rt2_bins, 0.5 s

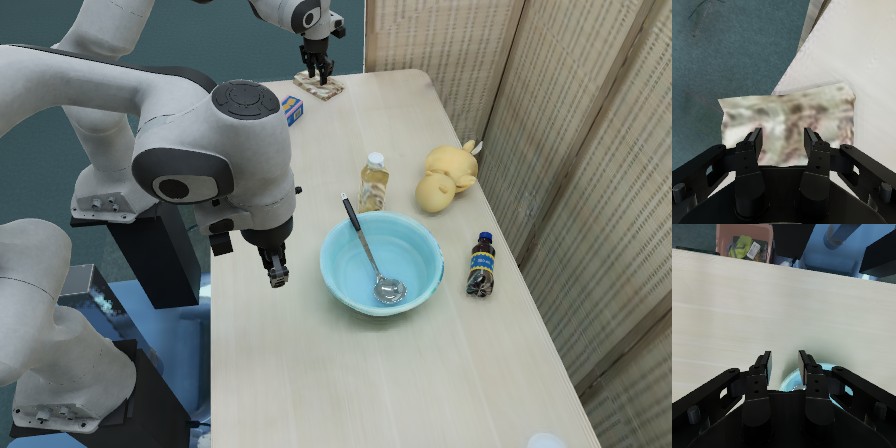R 372 -223 307, 0 0 -100, -20 98 0, 30. L 517 679 29, 1 2 -100, 59 -81 -1, 45. Camera 418 -664 962, 7 62 -78, 99 -12 0

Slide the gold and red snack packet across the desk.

0 128 128 128 128 128 128 165 128 128 128 128 128 128 120
